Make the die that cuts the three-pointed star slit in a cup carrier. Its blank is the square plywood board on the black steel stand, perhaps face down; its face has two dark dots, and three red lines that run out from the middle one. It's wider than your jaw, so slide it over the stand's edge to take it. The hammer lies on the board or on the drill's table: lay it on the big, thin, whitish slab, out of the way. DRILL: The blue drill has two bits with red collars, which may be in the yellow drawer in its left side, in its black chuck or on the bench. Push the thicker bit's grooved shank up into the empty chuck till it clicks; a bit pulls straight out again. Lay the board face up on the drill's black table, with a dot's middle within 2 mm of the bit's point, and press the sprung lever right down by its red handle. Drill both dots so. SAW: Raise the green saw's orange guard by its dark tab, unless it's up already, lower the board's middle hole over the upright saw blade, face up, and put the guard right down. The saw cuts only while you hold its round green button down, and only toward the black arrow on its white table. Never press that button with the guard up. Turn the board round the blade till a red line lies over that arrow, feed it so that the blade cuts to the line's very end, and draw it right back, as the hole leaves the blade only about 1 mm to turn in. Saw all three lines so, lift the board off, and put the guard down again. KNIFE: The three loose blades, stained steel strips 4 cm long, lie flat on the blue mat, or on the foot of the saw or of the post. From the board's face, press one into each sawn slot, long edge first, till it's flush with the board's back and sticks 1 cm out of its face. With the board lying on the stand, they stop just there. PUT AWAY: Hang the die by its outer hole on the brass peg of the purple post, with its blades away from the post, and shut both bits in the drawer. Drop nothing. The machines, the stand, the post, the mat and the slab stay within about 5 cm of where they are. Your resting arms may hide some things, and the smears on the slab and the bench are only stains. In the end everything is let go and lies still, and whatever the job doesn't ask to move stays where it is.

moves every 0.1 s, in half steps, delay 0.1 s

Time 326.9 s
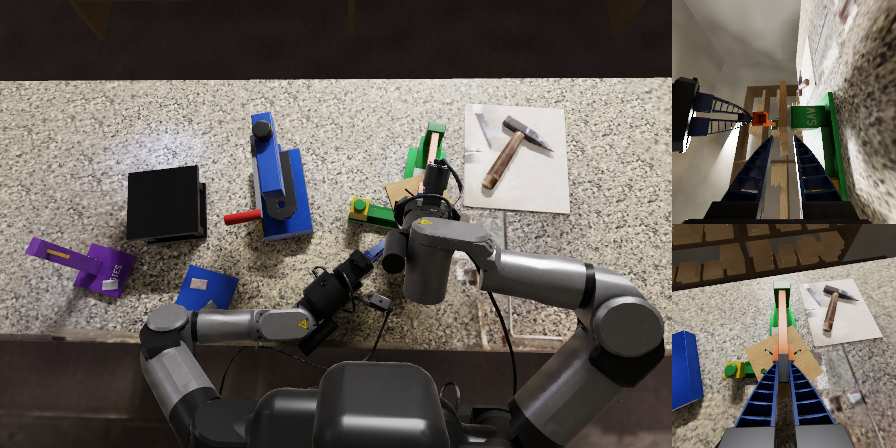C573 R542721330515576564598500478014e592659263 L525743314576500565500600500029e409731257

R501472512
R501470514498500502490
R501470514
R501470516500502500490
R501474514
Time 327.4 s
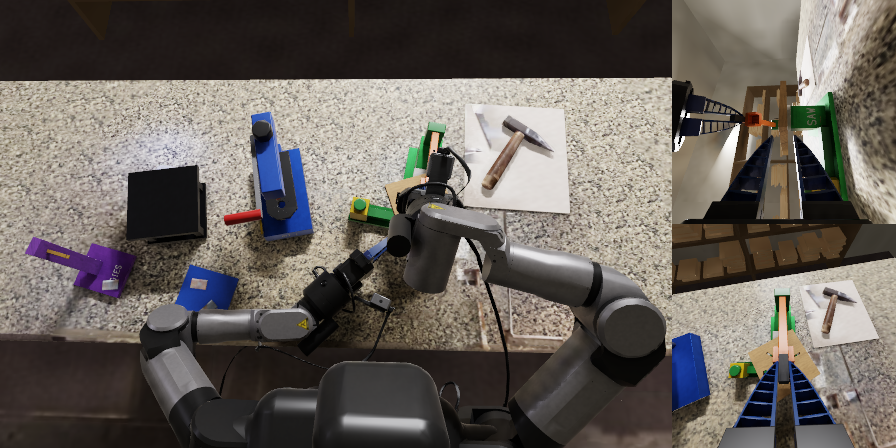C573 R542717331514578561598500478014e592659263 L525743314576500565500600500029e409731257

R501476512e500506504
R501478512502500502490e502508504
R501484510
R501484510
R501484510500500500490
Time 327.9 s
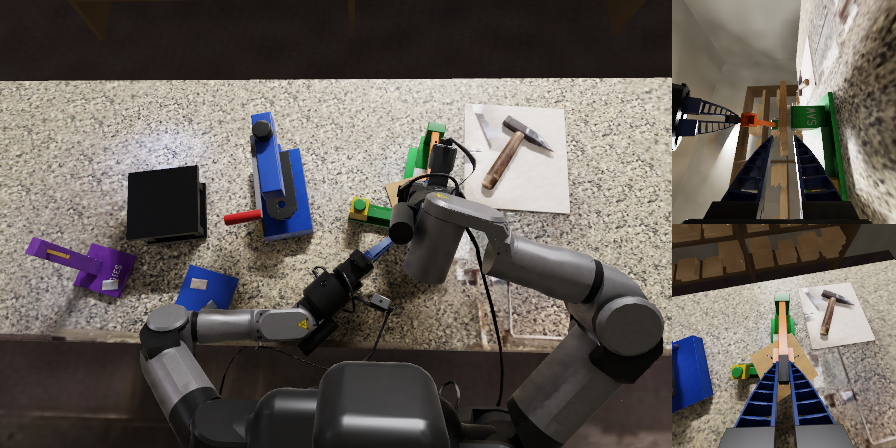C573 R542714333514579560598500478014e591660264 L525743314576500565500600500029e409731257

R501484512
R501484512
R501486510502500502490
R501486510
R501486510
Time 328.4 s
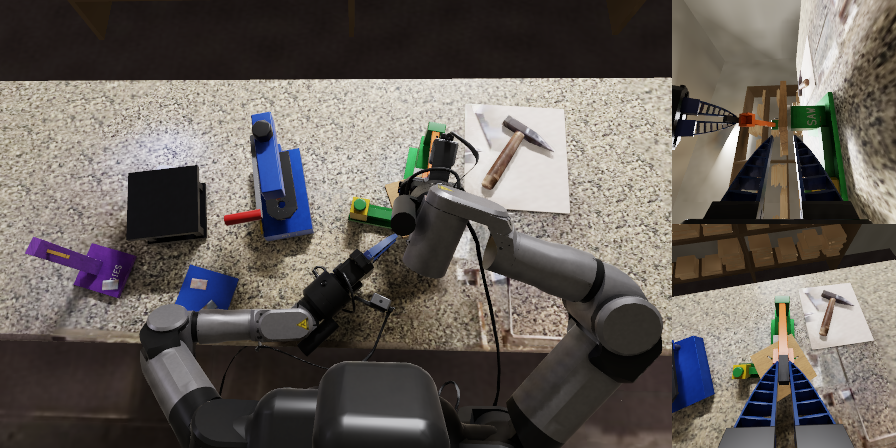C573 R542712334513580558598500478014e590659264 L525743314576500565500600500029e409731257

R501486510500500500490
R501484512
R501484512
R501486510
R501488510
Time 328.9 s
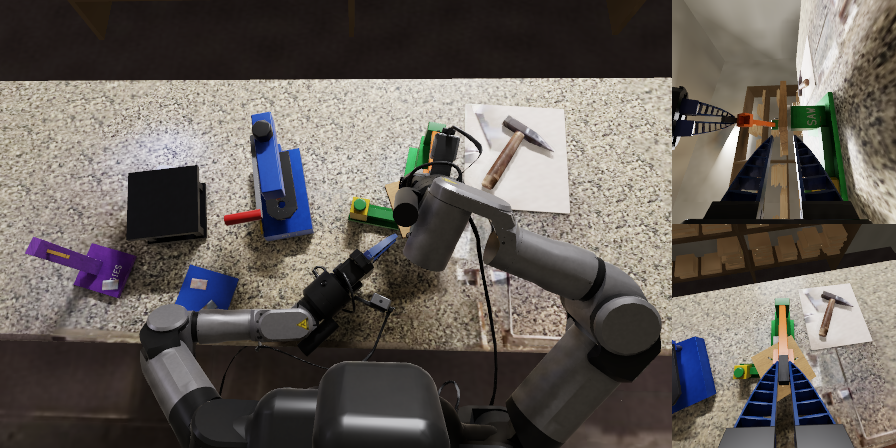C573 R543710335513581558598499478014e590659264 L525743314576500565500600500029e409731257

R501488510502500502490
R501486510
R501490508
R501492506
R501492506
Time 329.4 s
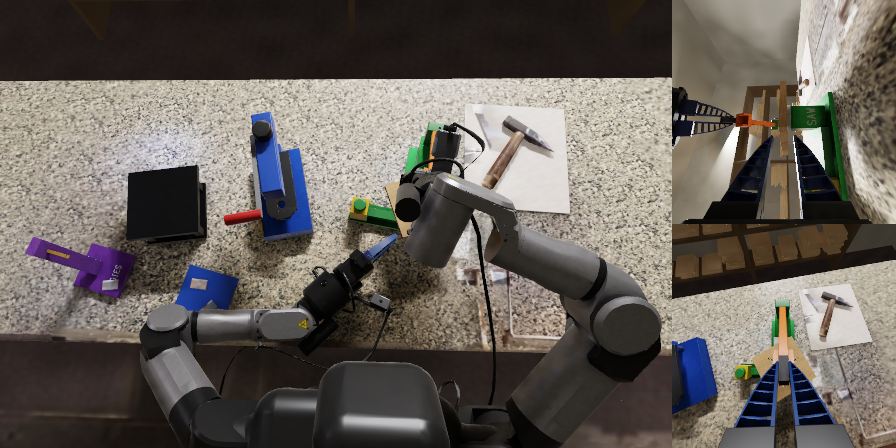C573 R543709335513581557598500478014e589659264 L525743314576500565500600500029e410731258

R501492506
R501492506
R501492506
R501492506
R501492506
R501492506
R501494506
R501494506
R501494506
R501494506
R501494506 L518502516e519504510
R501494506 L553502547e553508533
R501494506 L561494555e564506540
R501494506 L535490529e536500523
R501494506 L509496507
R501494506
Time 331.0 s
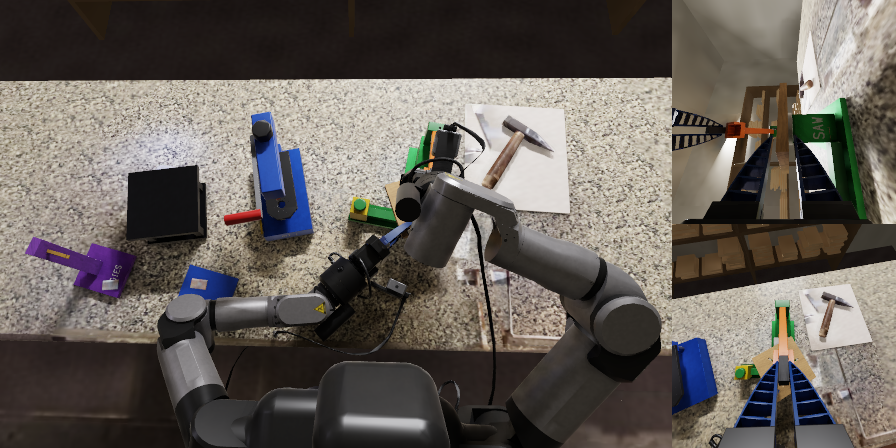C573 R543709335513581557598500478014e589659264 L534743322576500565500600500029e418732263

R501494506
R501494506
R501494506
R501494506
R501494506
R501494506
R501494506
R501494506
R501494506
R500494504
R500494504
R501494506 L500500500500500500471
R501494506 L500500500500500500471
R501494506 L500500500500500500484
R500494504 L500500500500500500487
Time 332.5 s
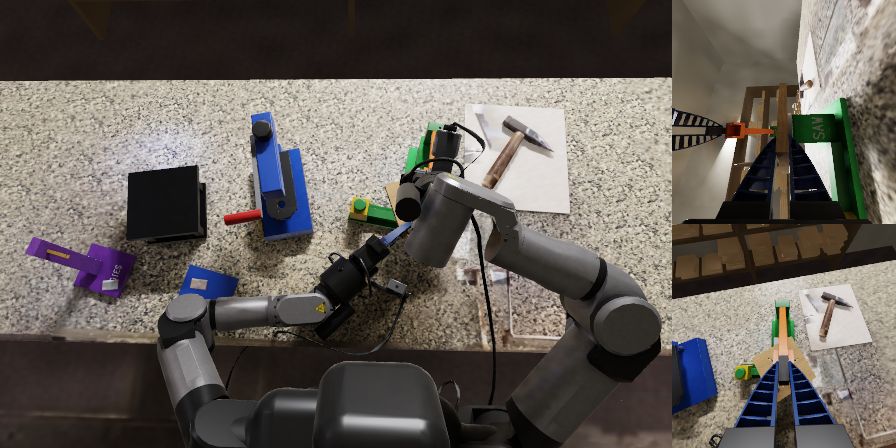C573 R543709335513581557598500478014e589659264 L534743322576500565500600500014e418732263

R500494504 L500500500500500500487
R501494506 L500500500500500500487
R501494506 L500498502
R501494506 L502494502
R500494504 L502492502
R500494504 L502492500
R501494506 L502490498
R501494506 L502490500
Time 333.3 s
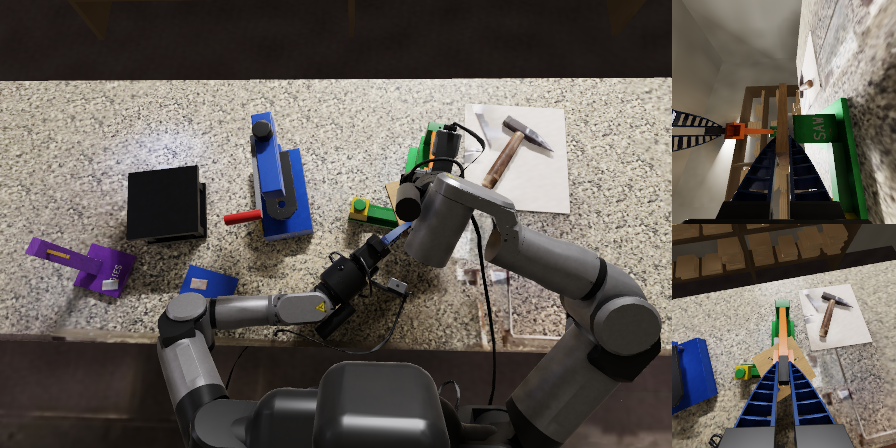C573 R543709335513581557598500478014e589659264 L534743322576501565500600499014e418731264

R500494504 L500480500
R500494504 L500470500
R501494506 L502474500
R501494506 L502474500
R500494504 L500470500
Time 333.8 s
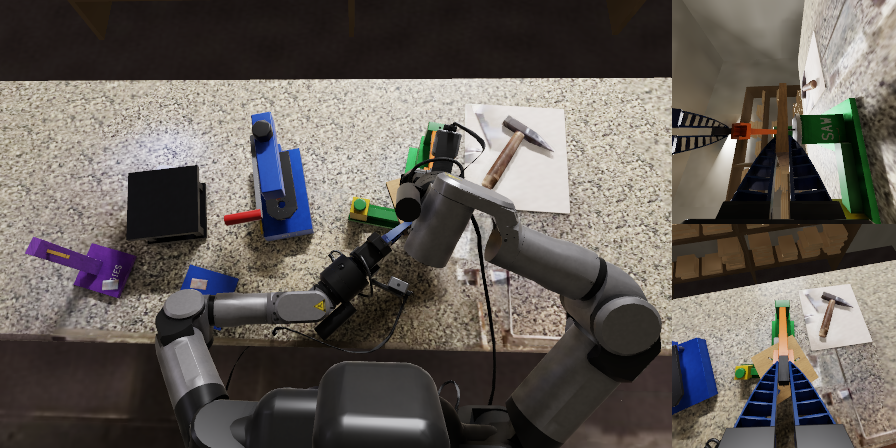C573 R543709335513581557598500478014e589659264 L534739322576501565499600499014e417728266

R500494504 L500472500
R501494506 L500472500
R501494506 L500470500
R500494504 L502474498
R500494504 L500484500
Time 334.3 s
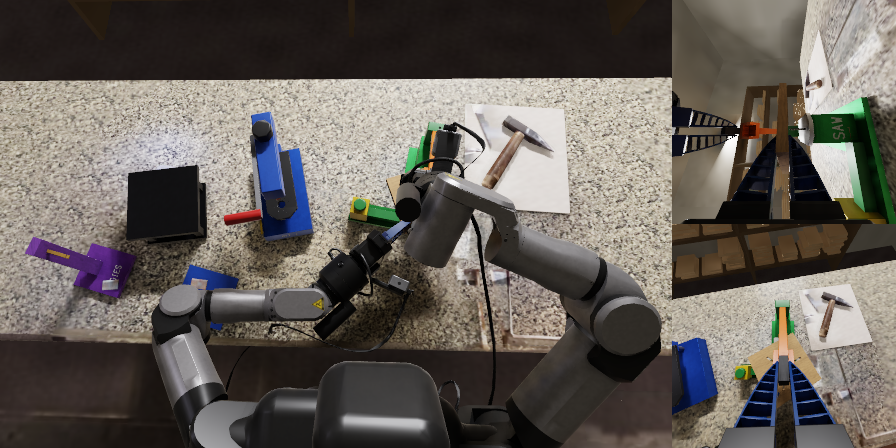C573 R543709335513581557598500478014e589659264 L534734322576501565499600499014e417725267

R501494506 L500492500
R501494506 L500494500
R500494504 L500494500
R500494504 L500494500
R501494506 L500494500
R501494506 L500494500
R500494504 L500494500
R500494504 L502496498
R501494506
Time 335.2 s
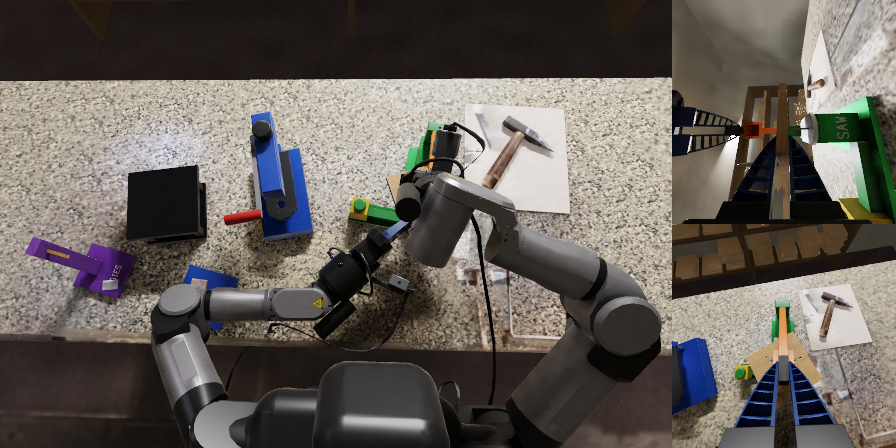C573 R543709335513581557598500478014e589659264 L534733322576500565500600500014e416725267

R501494506
R500494504
R500494504
R501494506 L492496503e494500497
R501494506 L471492509499496494490e479502486
R500494504 L439490516499492488490e457506470
R500494504 L411488516501490486490e439506453
R501494506 L391488512503488486490e426500439
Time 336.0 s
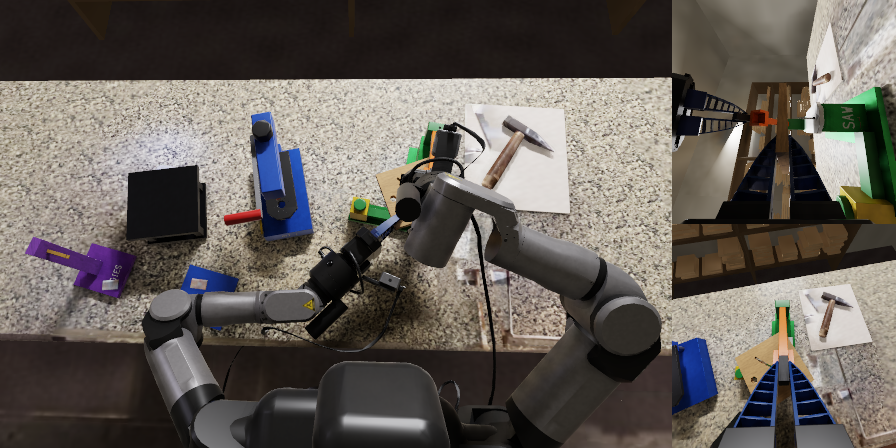C573 R543709335513581557598500478014e589659264 L524729324573494568507600501014e409724261

R501494506 L380490503503490490490e421494427
R500494504 L380494489503492494490e418484417
R500494504 L385496476504494498490e422470415
R501494506 L402504461502500504490e430460416
R501494506 L417510453501504510490e438450419
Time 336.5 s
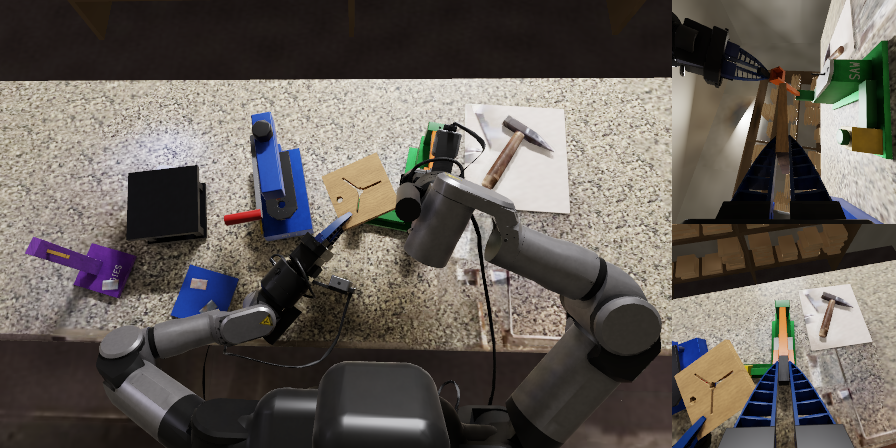C573 R543709335513581557598500478014e589659264 L498726321569487571513599505014e392721245

R500494504 L437514448497506512490e451444430
R500494504 L453518446495508514490e462444441
R500494504 L469520451495510514490e474450454
R501494506 L478520462497508512490e483462469
R501494506 L488514477497504506490e490476483
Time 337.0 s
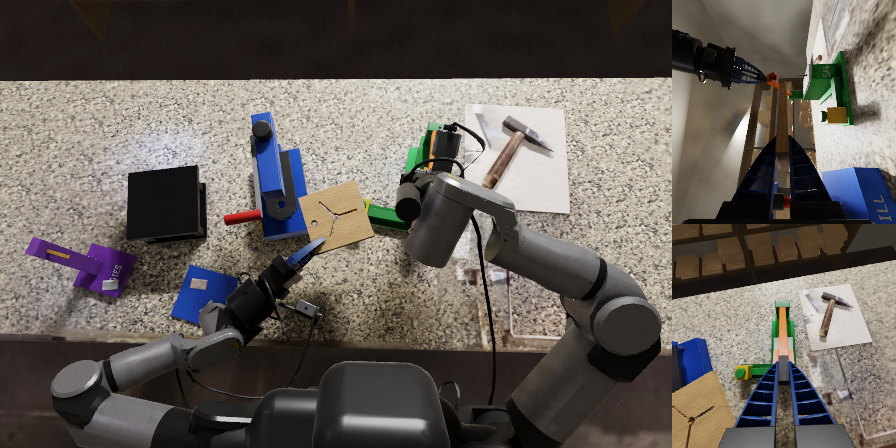C573 R543709335513581557598500478014e589659264 L485730307575496566502600503014e381708230

R500494504 L495508490e497490492
R500494504
R500494504
R500494504
R500494504
R500494504
R500494504
R500494504
R500494504
R500494504
R500494504
R500494504
R500494504
R500494504
R500494504 L494504497e498494498
R500494504 L479514488500494500490e495484492
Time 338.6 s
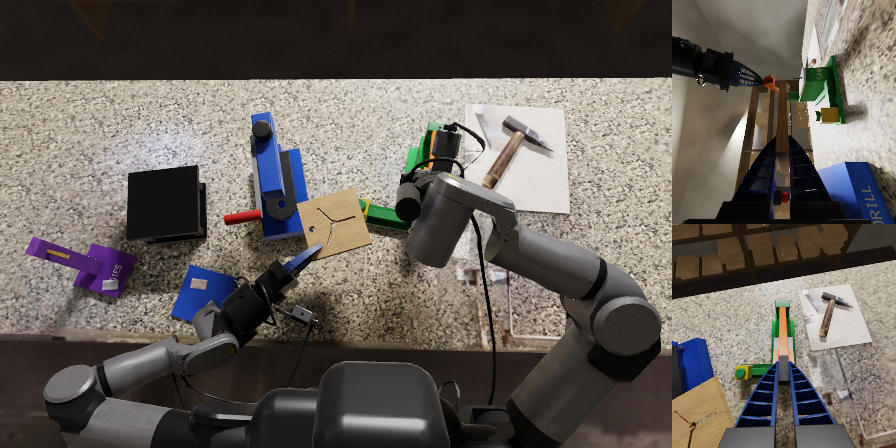C573 R543709335513581557598500478014e589659264 L484731306576498565501600502014e380705228

R500494504 L456528478498486500490e493472485
R500494504 L437536466494480501490e490458479
R500494504 L420534457494476501490e492450477
R500494504 L411528450494474501490e494446478
R500494504 L407522448494472501490e496446480
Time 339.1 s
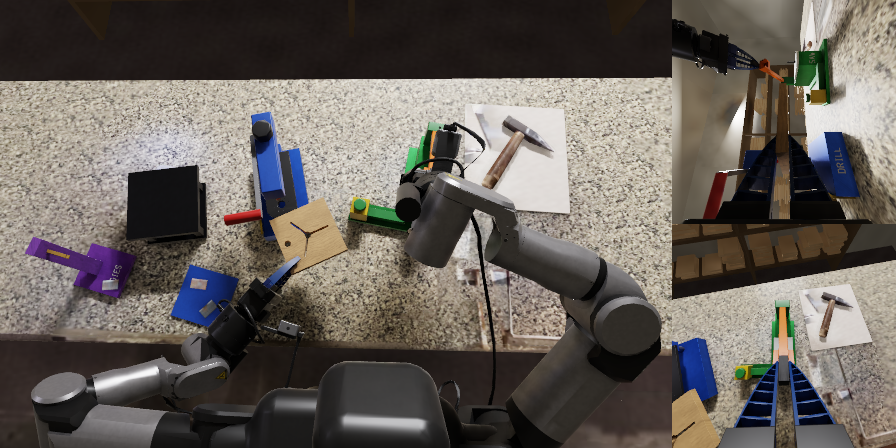C573 R543709335513581557598500478014e589659264 L469736299564499577502600500014e379696224

R500494504 L413512452496474502490e499452484
R500494504 L428506462496478502490e501460490
R500494504 L456502476498486502490e501474494
R500494504 L483500490e500490498
R500494504 L498500496
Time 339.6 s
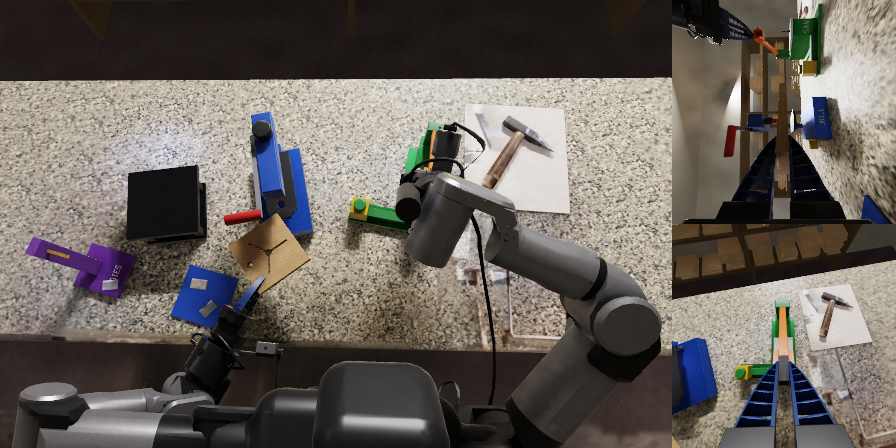C573 R543709335513581557598500478014e589659264 L452738290549502587500600498014e378687221

R500494504
R500494504
R500494504
R500494504
R500494504
R500494504
R500494504
R500494504
R500494504
R500494504
R500494504
R500494504
R500494504 L495496507502498500490e500500500
R500494504 L484490526506488497490e500512500
R500494504 L466484547510476497490e498530500
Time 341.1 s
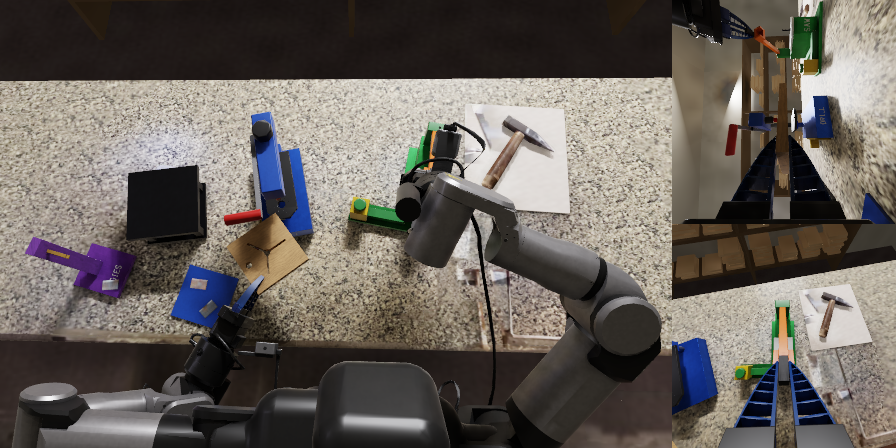C573 R543709335513581557598500478014e589659264 L451737292546500589501600500014e378689221

R500494504 L450476565514466497490e498540500
R500494504 L430476573514456497490e500550500
R500494504 L414480570510450497490e502558498
R500494504 L403488563506446497490e506560495
R500494504 L396498552500444496490e508564495
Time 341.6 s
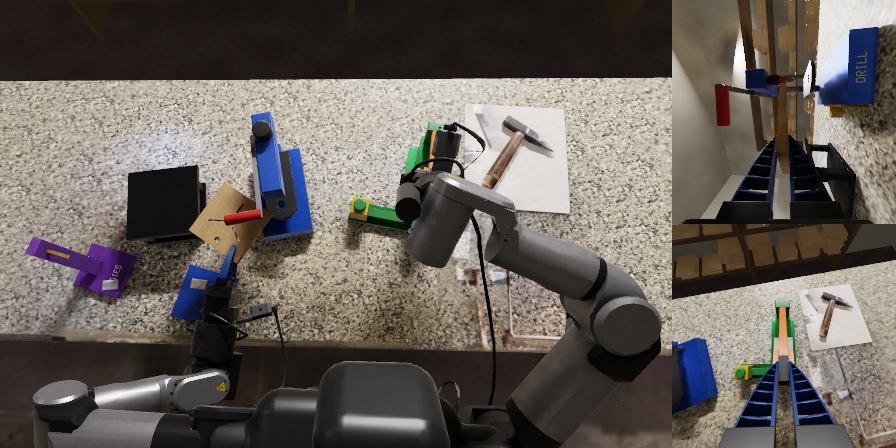C573 R543709335513581557598500478014e589659264 L434732308512490599499600510014e379699221

R500494504 L397510538495446494490e511562493
R500494504 L406518521491450495490e511556493
R500494504 L421526509487458495490e512546495
R500494504 L442522503488470497490e510534495
R500494504 L464514499492482499490e506520495
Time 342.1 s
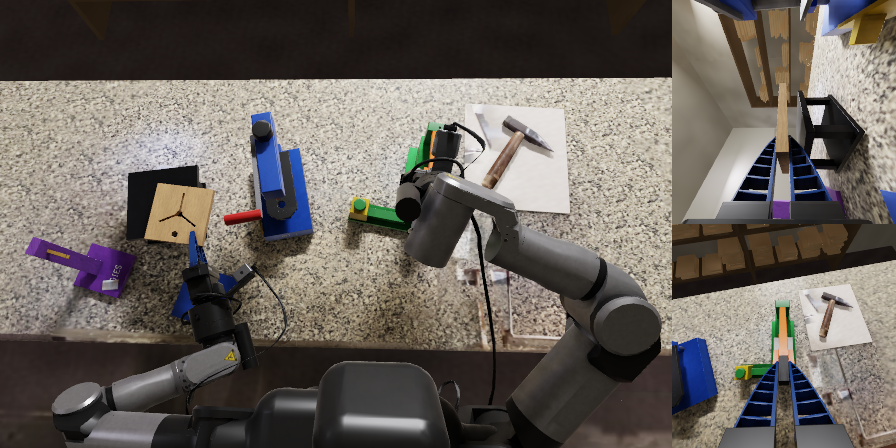C573 R543709335513581557598500478014e589659264 L410736315469498595499600502014e381713220

R500494504 L486506499498492498490e502508498
R500494504 L496504500
R500494504 L500500500
R500494504
R500494504
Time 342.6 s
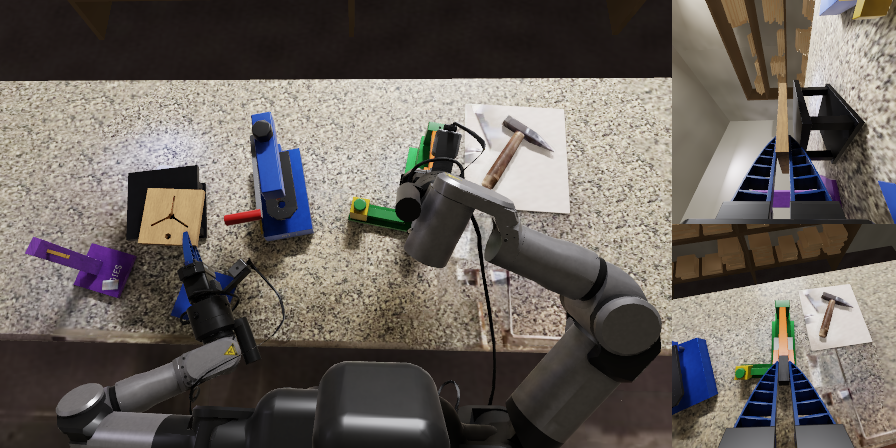C573 R543709335513581557598500478014e589659264 L407738315463500593500600500014e382715219

R500494504
R500494504
R500494504
R500494504
R500494504
R500494504
R500494504
R500494504
R500494504
R500494504 L500506502
R500494504 L500510502
R500494504 L498510500
R500494504 L498508500
R500494504 L498510502
R500494504 L498512502
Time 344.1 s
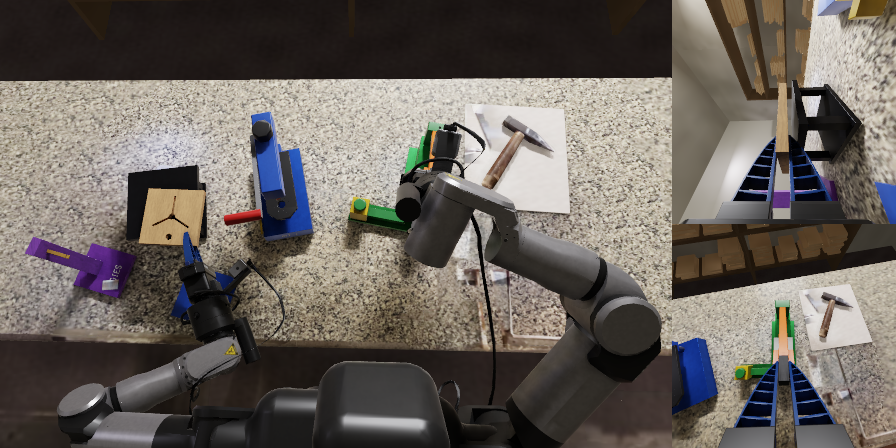C573 R543709335513581557598500478014e589659264 L407740315463500593500600500014e382716219

R500494504 L498510500
R500494504 L498508500
R500494504 L498510502
R500494504 L498512502
R500494504 L498510500
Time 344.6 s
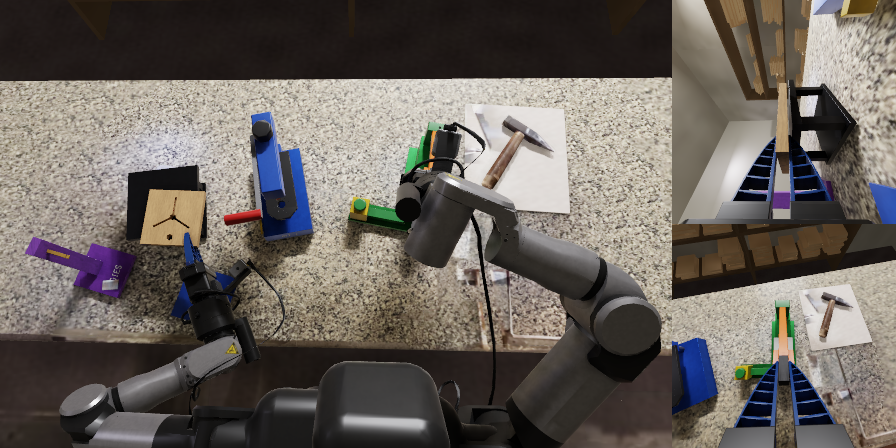C573 R543709335513581557598500478014e589659264 L406742315463500593500600500014e382717219

R500494504 L500508500
R500494504 L500506500
R500494504 L500504500
R500494504
R500494504
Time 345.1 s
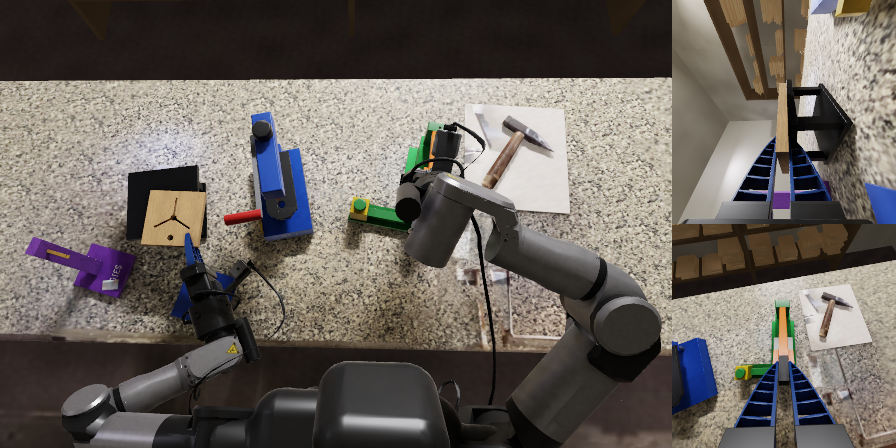C573 R543709335513581557598500478014e589659264 L406743315463500593500600500014e383718219

R500494504
R500494504
R500494504
R500494504
R500494504
R500494504
R500494504
R500494504
R500494504
R500494504 L500502500500502500534
R500494504 L500502500500502500534
R500494504 L498500500498500502526
R500494504 L498498500500500502507
R500494504
R500494504
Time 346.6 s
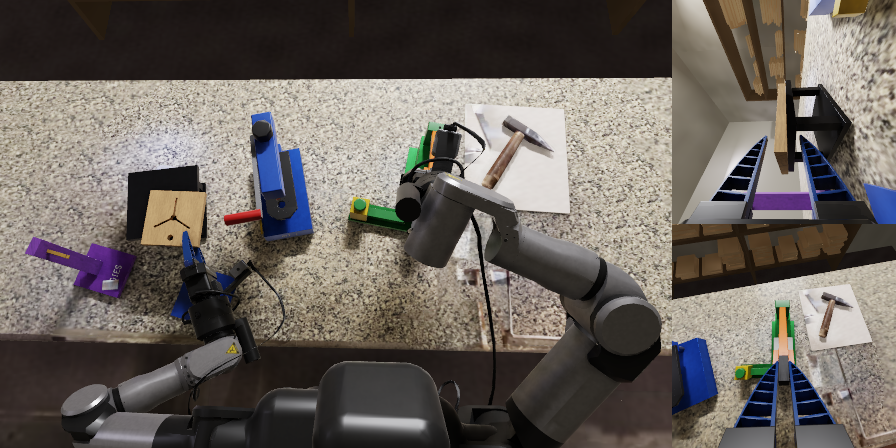C573 R543709335513581557598500478014e589659264 L406743316464500593500600500046e382717218

R500494504
R500494504
R500494504
R500494504
R500494504
R500494504
R500494504
R500494504
R500494504
R500494504
R500494504
R500494504
R500494504
R500494504
R500494504 L512502475e501506490
R500494504 L530502431e503512470
R500494504 L533506419e505514463
R500494504 L516508454e502508478
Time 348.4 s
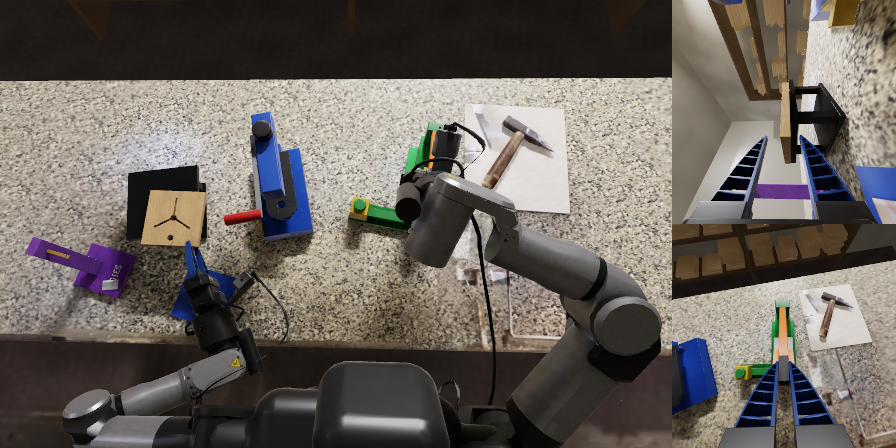C573 R543709335513581557598500478014e589659264 L411742305464498593499600501046e383718215

R500494504 L503504488
R500494504
R500494504
R500494504
R500494504
R500494504
R500494504
R500494504
R500494504
R500494504
R500494504
R500494504
R500494504
R498506500
R497516494506500499490
R497524488506498497490
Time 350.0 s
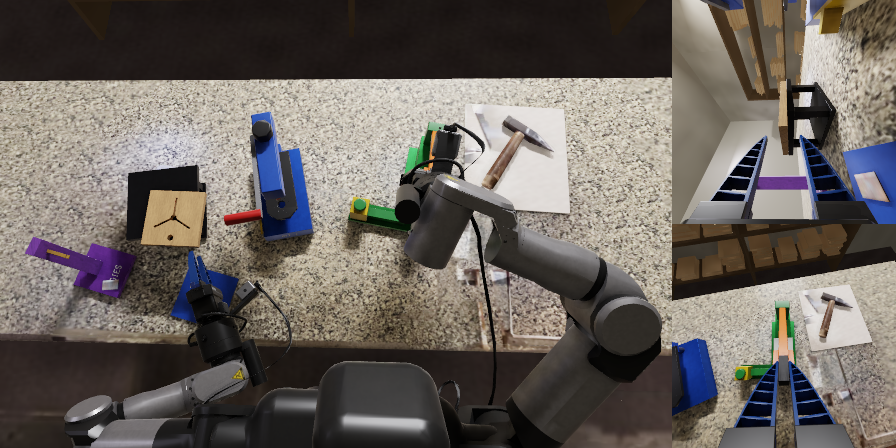C573 R543709335513580559598500478014e590659264 L411743304464499593499600500046e383719213

R497530486504498498490
R497528488
R497532486500500500490
R497536486502500500490
R497540484502498500490
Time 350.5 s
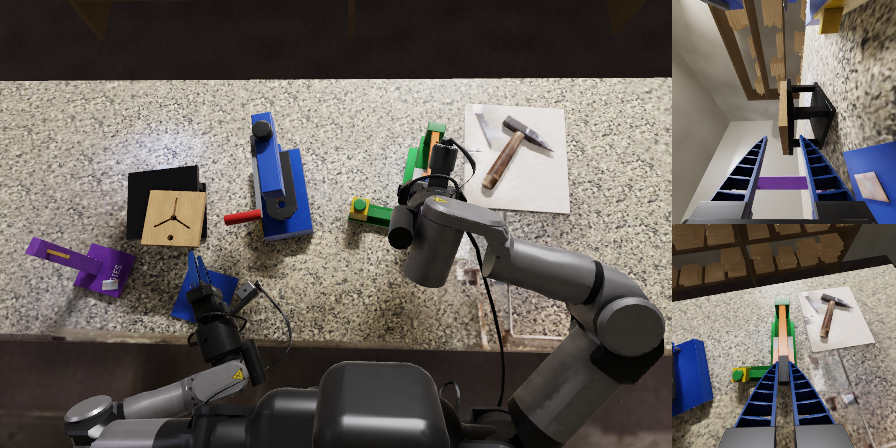C573 R542713333514577563598500478014e592660264 L411743304464499593499600500046e383719213

R497538486502498500490
R497536488502500500490
R497538488502500498490
R497538490502498498490
R497536490502498498490
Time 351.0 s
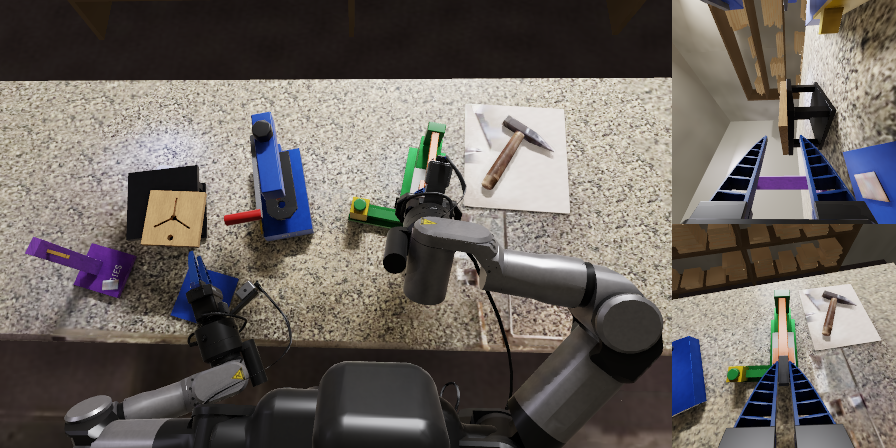C573 R542721331515574566598500478014e593662264 L411743304464499593499600500046e383719213

R497526492
R497524494500500500490
R497526494
R497526494502498500490
R497524494
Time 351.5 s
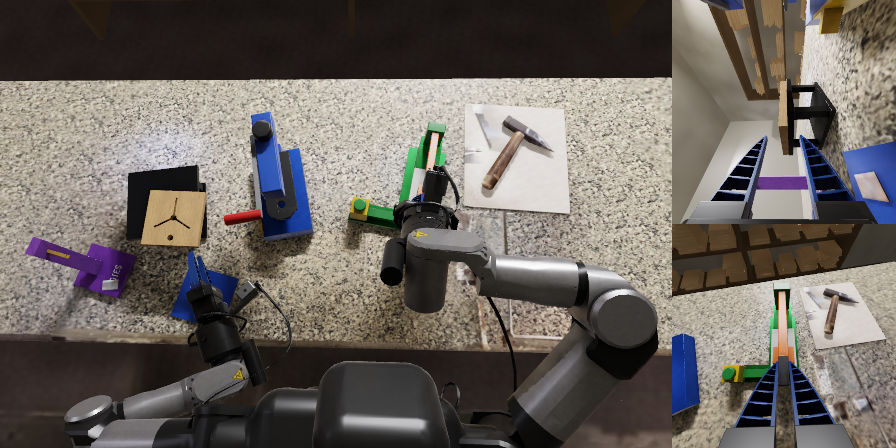C573 R542726330515572568598500478014e593664265 L411743304464499593499600500046e383719213

R497522494
R497520494500500500490
R497520494
R497518494
R498514496
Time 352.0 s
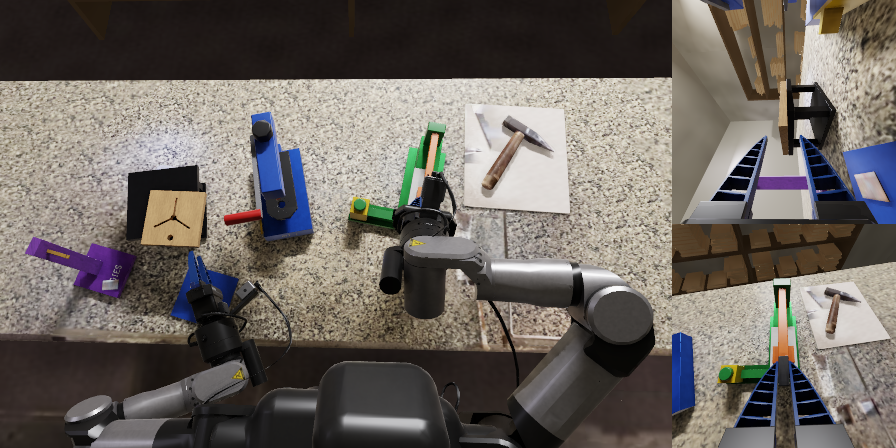C573 R541729329515570569598500478014e593666266 L411743304464499593499600500046e383719213

R498514496500500500490
R498516496
R498514496
R498514496
R498514496500498500490
